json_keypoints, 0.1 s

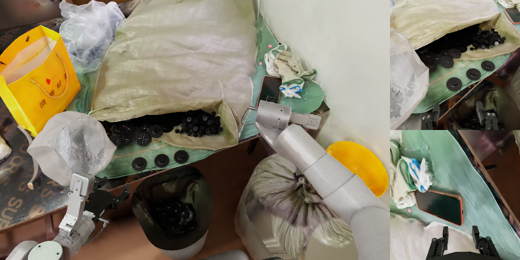R 564 -383 73, 51 -37 -78, -65 43 -63, 39. L 418 160 133, 70 -50 -50, -58 -82 0, 62. Camera 116 19 876, 48 -15 -87, -29 -96 0
{"right": {"points": [503.5, -338.2, 166.1, 583.5, -395.6, 91.3, 545.1, -369.9, 54.1]}, "left": {"points": [333.1, 220.5, 192.8, 393.9, 126.8, 132.8, 441.5, 193.8, 132.5]}}

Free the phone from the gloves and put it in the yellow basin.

{"right": {"points": [505.6, -344.1, 164.2, 584.2, -403.7, 89.5, 546.9, -375.5, 51.9]}, "left": {"points": [333.1, 220.6, 192.9, 393.9, 126.8, 132.6, 441.5, 194.1, 132.4]}}
